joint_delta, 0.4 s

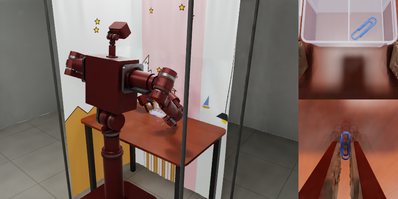R joints 147 -101 26 67 31 -109 131, 429 -174 34, 9 -22 -97, 94 35 1, 6. L joints 19 100 -65 -22 -50 78 81, 559 160 21, -2 -53 -85, -100 9 -3, 64. Camera -1024 -1142 861, 72 60 -34, 64 -77 0

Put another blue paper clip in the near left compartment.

R535482437499555674280497 L500500500500500500500487
